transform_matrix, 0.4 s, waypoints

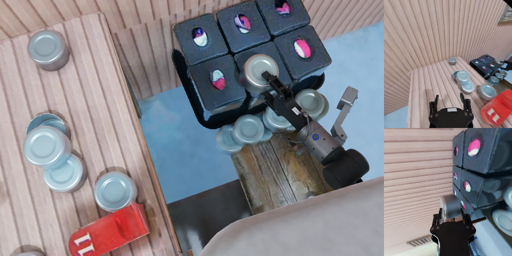R 371 -192 -20, 93 29 -23, -25 4 -97, 56. L 262 435 185, 77 -28 -57, -36 -93 -3, 70. Camera 128 73 862, 22 -8 -97, -32 -95 0
right matrix: 0.270 -0.249 0.930 0.371 -0.956 0.044 0.289 -0.192 -0.112 -0.968 -0.226 -0.020; gripper: 0.056
left matrix: 0.522 -0.361 0.773 0.262 -0.232 -0.932 -0.279 0.435 0.821 -0.033 -0.570 0.185; gripper: 0.070

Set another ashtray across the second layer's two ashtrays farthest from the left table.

right matrix: 0.048 -0.352 0.935 0.280 -0.999 -0.024 0.042 -0.292 0.007 -0.936 -0.352 -0.065; gripper: 0.016
